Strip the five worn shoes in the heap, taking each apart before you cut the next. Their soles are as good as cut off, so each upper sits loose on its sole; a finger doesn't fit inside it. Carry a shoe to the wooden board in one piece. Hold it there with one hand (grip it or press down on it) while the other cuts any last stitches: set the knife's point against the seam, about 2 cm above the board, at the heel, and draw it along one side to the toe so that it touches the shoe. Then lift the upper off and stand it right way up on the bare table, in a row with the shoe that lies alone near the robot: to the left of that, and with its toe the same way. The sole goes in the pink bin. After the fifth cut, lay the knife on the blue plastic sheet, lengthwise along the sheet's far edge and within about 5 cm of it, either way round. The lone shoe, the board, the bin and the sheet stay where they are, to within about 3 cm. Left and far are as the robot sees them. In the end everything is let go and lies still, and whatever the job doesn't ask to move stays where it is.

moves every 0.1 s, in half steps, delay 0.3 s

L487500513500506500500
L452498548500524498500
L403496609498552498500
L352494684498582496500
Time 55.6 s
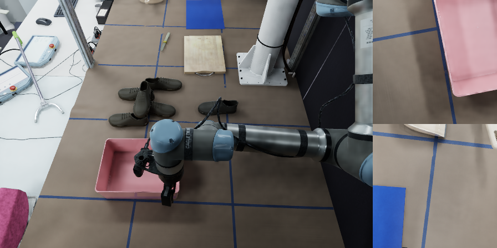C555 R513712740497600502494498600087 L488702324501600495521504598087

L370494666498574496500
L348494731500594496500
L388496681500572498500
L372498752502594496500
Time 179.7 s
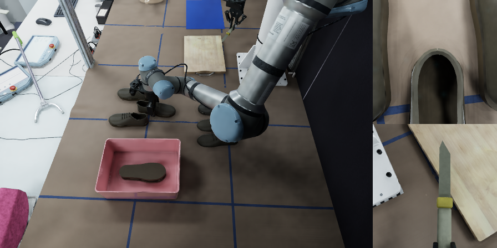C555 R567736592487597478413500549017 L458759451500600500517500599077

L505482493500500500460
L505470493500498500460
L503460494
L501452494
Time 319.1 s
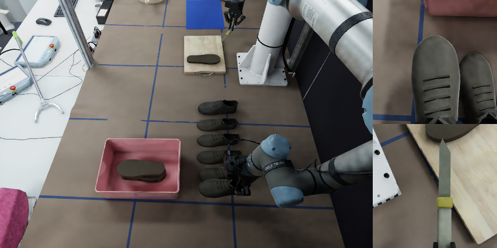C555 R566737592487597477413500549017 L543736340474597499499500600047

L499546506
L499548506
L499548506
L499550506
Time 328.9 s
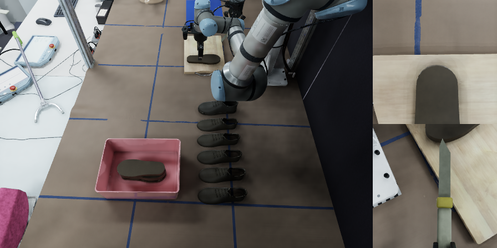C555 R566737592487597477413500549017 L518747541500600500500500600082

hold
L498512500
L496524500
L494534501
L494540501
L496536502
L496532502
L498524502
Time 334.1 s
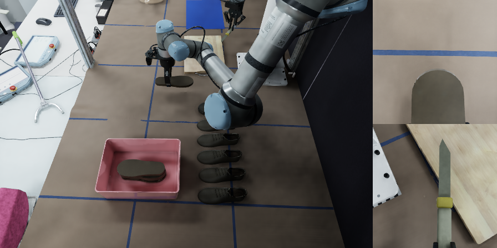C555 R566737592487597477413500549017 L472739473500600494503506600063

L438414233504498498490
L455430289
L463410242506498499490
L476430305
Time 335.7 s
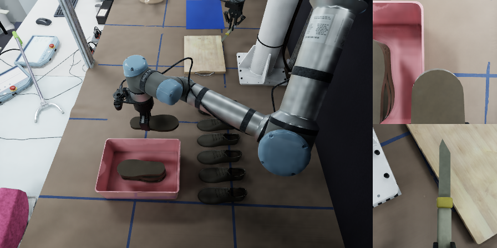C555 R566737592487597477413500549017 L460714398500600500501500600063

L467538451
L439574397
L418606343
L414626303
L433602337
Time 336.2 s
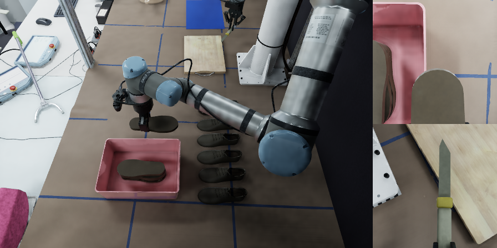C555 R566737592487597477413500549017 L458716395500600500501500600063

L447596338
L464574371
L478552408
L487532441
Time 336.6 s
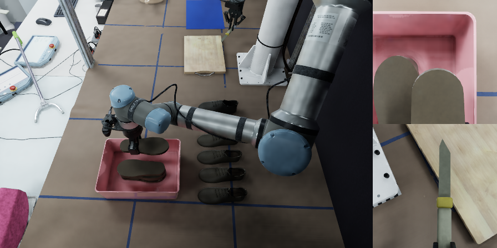C555 R566737592487597477413500549017 L448730374500600500501500600063

L493518468
L495508486
L497504494
hold
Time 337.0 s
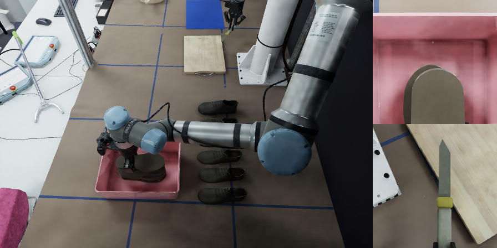C555 R566737592487597477413500549017 L446735363500600500501500600063

hold
hold
L498510502
L500520502
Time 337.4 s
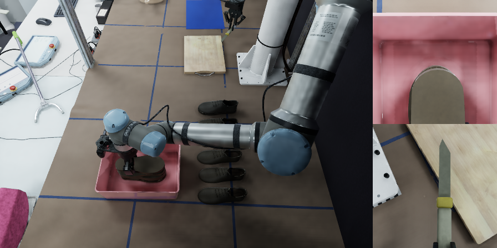C555 R566737592487597477413500549017 L445736362500600500501500600063

L500526502
L502528502
L502524502
L502520502
L502514502
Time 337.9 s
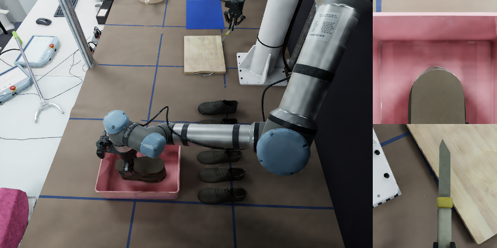C555 R566737592487597477413500549017 L445738362500600500501500600063

L502510502
L502506502500500498515
L500504502500500498515
L500498502500500500515
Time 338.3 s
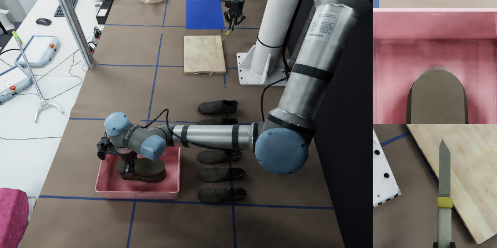C555 R566737592487597477413500549017 L445740362500600500501500600063

L502494502500500500515
L502482502500500500525
L502470502500500500511
L502460500500500500510
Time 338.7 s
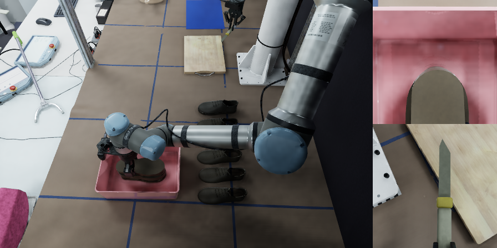C555 R566737592487597477413500549017 L445740362500600500501500600077

L502452496500500500510
L502448496
L502448496
L502446498
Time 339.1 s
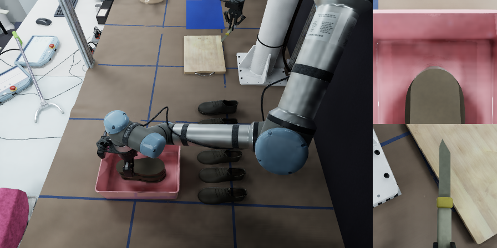C555 R566737592487597477413500549017 L445737363500600500501500600087

L502454498
L502466498
L502478498
L500486496
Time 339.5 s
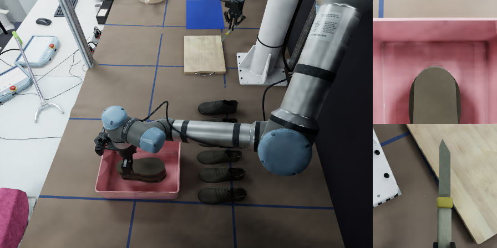C555 R566737592487597477413500549017 L445731363500600500501500600087

L500492496
L500496496
hold
hold
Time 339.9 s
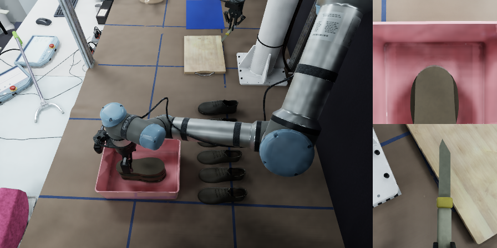C555 R566737592487597477413500549017 L445729363500600500501500600087

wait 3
R485502515502498500490
R452504550504490500490
R409502603506482499490
R373496654506472499490
R357484692504466498490
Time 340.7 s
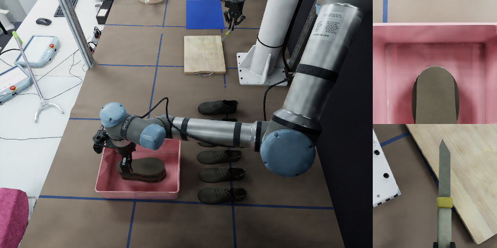C555 R565737592487597477413500549017 L445728362500600500501500600087

R365472699500464498490
R395468670498470498490
R433474621498480500490
R462482574498488500490
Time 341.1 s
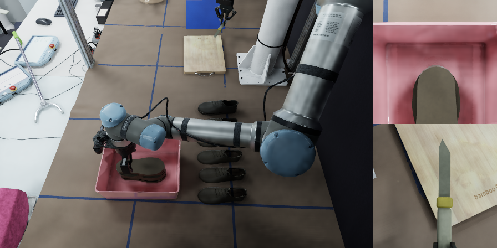C555 R550737610491597478408500538017 L445728362500600500501500600087

R481490540500494500490
R492496521
R497498510
R499500506
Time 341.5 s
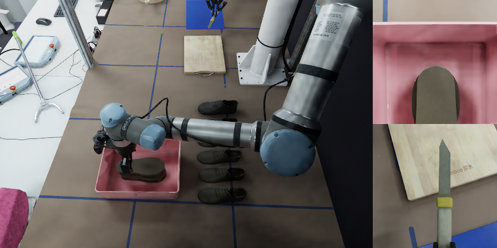C555 R542734624493597477405500530017 L445729362500600500501500600087

hold
hold
hold
hold
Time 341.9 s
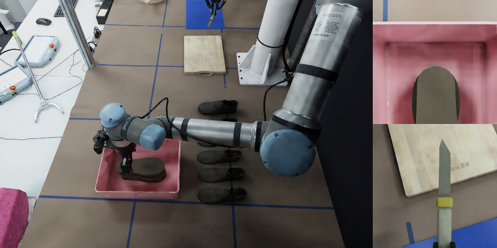C555 R541734626493597477405500530017 L445729362500600500501500600087

R495506507500498500490
R478522526502494500490
R453544554506486499490
R422566589508478499490
R393584624508472499490
R369590656508468499490
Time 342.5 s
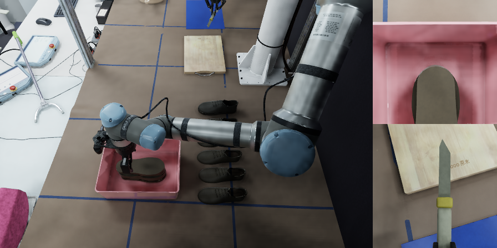C555 R540735628493597478404500529017 L445729362500600500501500600087

R356588680504466500490
R353576692502464498490
R357558694498466498490
R372540682494470499490
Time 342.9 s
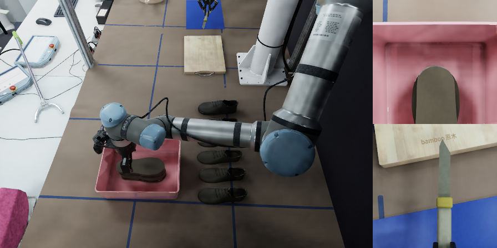C555 R527746644496598481401500517017 L445729362500600500501500600087

R392524658492474501490
R420512620492482501490
R449504577494488501490
R470500543496492500490
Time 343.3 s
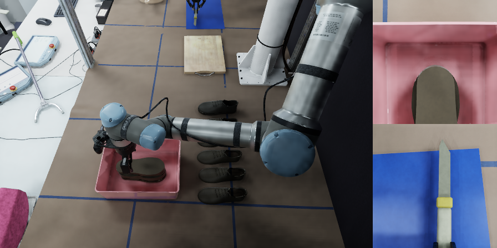C555 R510753667500598480400501504017 L445729362500600500501500600087

R484500520
R491498507
R494498501
R496498498
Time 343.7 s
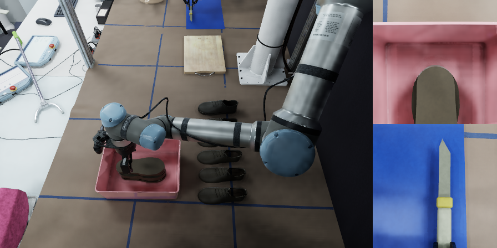C555 R505754676501598478400501499017 L445729362500600500501500600087

R496500498
hold
hold
R500508500500502500490
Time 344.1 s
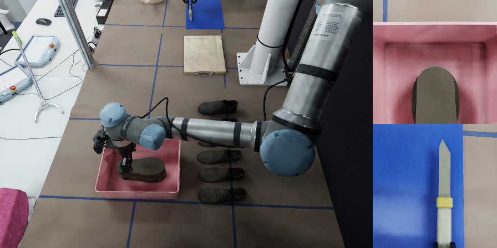C555 R504754677501597478400500498017 L445729362500600500501500600087

R502514502500504500490
R502516504
R502516502
R502512502
R502510500
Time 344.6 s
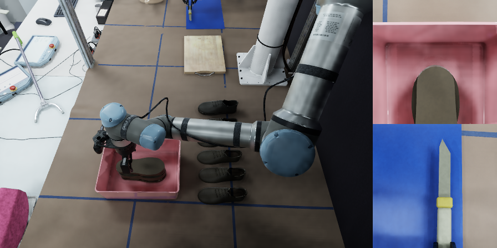C555 R504754677501597478400500499017 L445729362500600500501500600087

R502506500500502500523
R502504500500500500523
R502498500500500500523
R502494500502500500523
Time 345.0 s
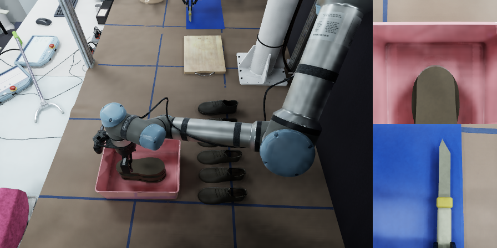C555 R504756677500597477400500499017 L445729362500600500501500600087

R502482500502500500540
R502470500502500500540
R502460502500500500540
R502454502500500500540
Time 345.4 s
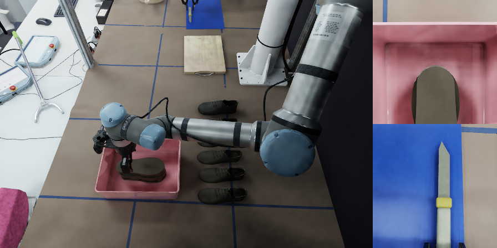C555 R504756677500597478400500499040 L445729362500600500501500600087

R502456502500500500535
R502454502500500500519
R502454502500500500507
R502452502500500500508
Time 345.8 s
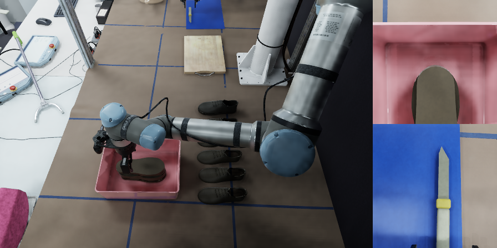C555 R504751677500598478400500499080 L445729362500600500501500600087

R502450502
R502454502
R502464502
R502476502
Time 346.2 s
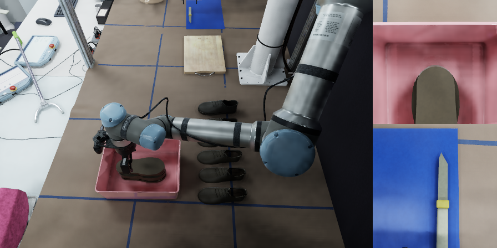C555 R504745677500598478400500499087 L445729362500600500501500600087

R502486502
R502494500
hold
hold
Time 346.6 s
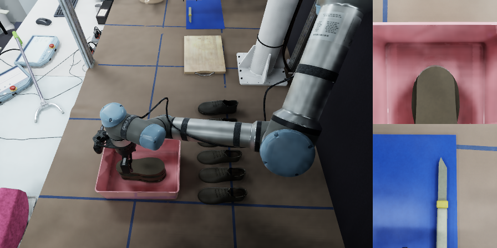C555 R504742677500598478400500499087 L445729362500600500501500600087

hold
hold
hold
hold
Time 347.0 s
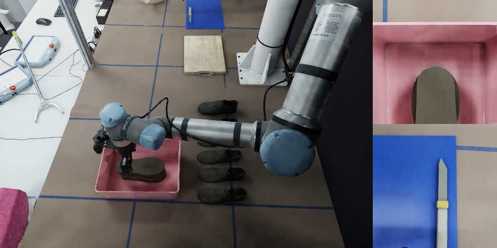C555 R504741677500598478400500499087 L445729362500600500501500600087

hold
hold
hold
hold
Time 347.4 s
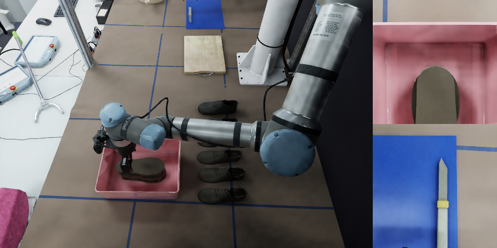C555 R504741677500598478400500499087 L445729362500600500501500600087

hold
hold
hold
hold
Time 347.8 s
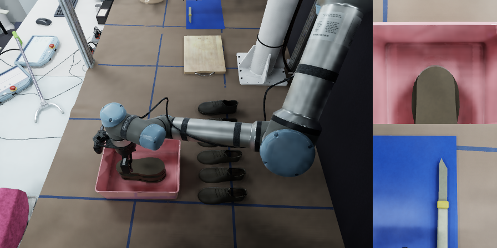C555 R504741677500598478400500499087 L445729362500600500501500600087

hold
hold
hold
hold
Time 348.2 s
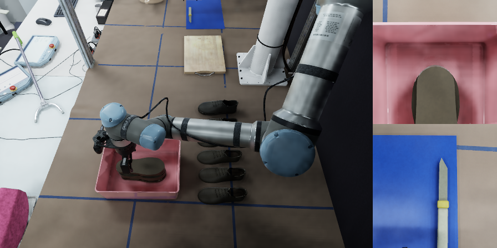C555 R504741677500598478400500499087 L445729362500600500501500600087

done
